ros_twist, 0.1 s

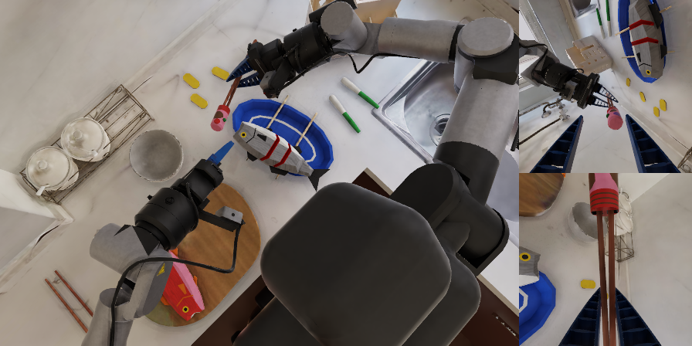R 473 -213 345, 46 73 -51, 70 5 71, 15. L 347 -67 432, 18 -86 -47, 21 50 -84, 54. Camera 141 30 1240, 15 -15 -98, -70 -71 0

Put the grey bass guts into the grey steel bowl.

right_twist: {linear: {x: 0.000, y: 0.000, z: 0.000}, angular: {x: 0.00, y: 0.00, z: 0.00}}
right_gripper: {position: 0.007}
left_twist: {linear: {x: 0.075, y: -0.024, z: -0.030}, angular: {x: -0.29, y: 0.24, z: 0.69}}
left_gripper: {position: 0.054}
